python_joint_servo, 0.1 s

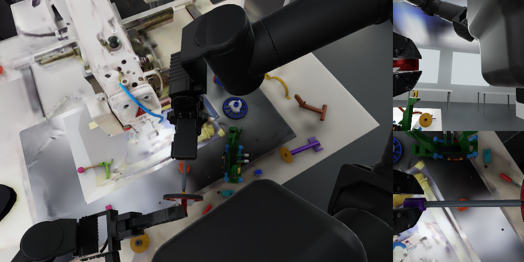R joints 45 -144 -54 -126 -29 14 64, 354 -72 205, 1 -1 -100, 50 86 0, 20. L joints -29 66 -59 -114 -58 -56 38, 176 35 200, -25 -95 17, -9 -15 -98, 20. Camera 137 14 757, 35 -19 -92, -47 -88 0
right.servo_j([0.786, -2.512, -0.934, -2.203, -0.499, 0.250, 1.114])
right.gripper.move(0.020)
left.servo_j([-0.506, 1.151, -1.034, -1.991, -1.004, -0.976, 0.662])
left.gripper.move(0.020)

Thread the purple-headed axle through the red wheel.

right.gripper.move(0.000)
left.servo_j([-0.522, 1.128, -1.036, -1.970, -0.992, -0.986, 0.646])
left.gripper.move(0.000)
